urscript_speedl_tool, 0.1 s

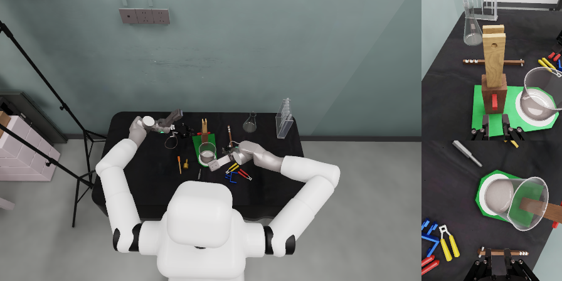R 95 1119 597, -25 86 44, -42 -50 76, 19. L -86 1108 727, 85 50 14, 16 0 -99, 18. Camera 1243, 1 85 52, 100 -2 0

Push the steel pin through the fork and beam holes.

speedl(in_tool([-0.028, 0.004, 0.002, 0.00, 0.00, 0.00]), a=5) # right
rq_move(187) # right
speedl(in_tool([0.000, 0.000, 0.000, 0.00, 0.00, 0.00]), a=5) # left
rq_move(186) # left
